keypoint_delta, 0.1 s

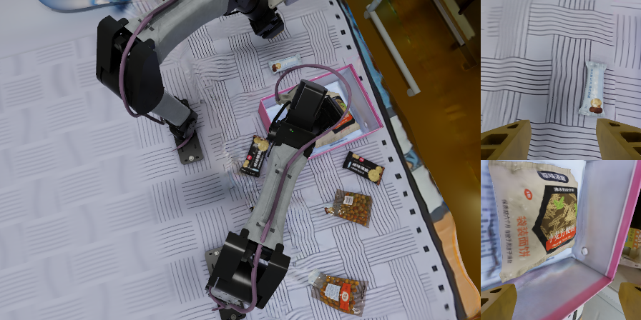R 210 671 211, 58 74 35, 62 -67 40, 74. L 83 623 468, 50 82 27, 42 5 -91, 46. Camera 804, 0 99 16, 100 0 0

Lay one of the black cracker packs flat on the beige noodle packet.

R478450467502493531509476509 L508500491508501473494499517
